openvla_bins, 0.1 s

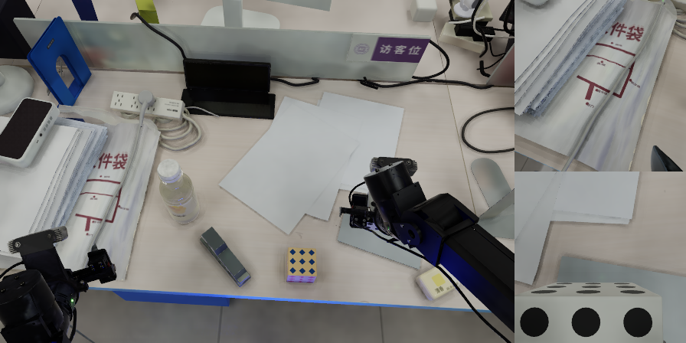R 233 78 772, 7 0 100, 99 10 -7, 56. L -322 146 691, -23 -40 89, 96 -26 13, 87. Camera 842, 0 -48 -88

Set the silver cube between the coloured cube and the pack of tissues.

126 146 128 128 127 125 128 128 128 128 128 128 128 253
